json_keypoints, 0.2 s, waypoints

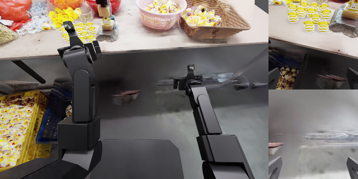R 602 -271 -82, 83 -8 -56, 1 -99 16, 99. L 602 252 115, 82 31 -49, 36 -93 0, 99. Base. Camera 218 26 442, 50 0 -86, 1 -100 1
{"right": {"points": [502.7, -260.9, -15.4, 601.2, -211.6, -91.7, 602.5, -329.4, -72.8]}, "left": {"points": [503.9, 214.1, 173.2, 623.1, 196.1, 114.7, 580.4, 307.5, 115.1]}, "base": [0.0, 0.0, 0.000]}

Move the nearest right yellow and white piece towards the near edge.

{"left": {"points": [504.0, 214.1, 173.1, 623.1, 196.0, 114.4, 580.5, 307.5, 114.7]}, "base": [10.1, 1.8, -0.008]}
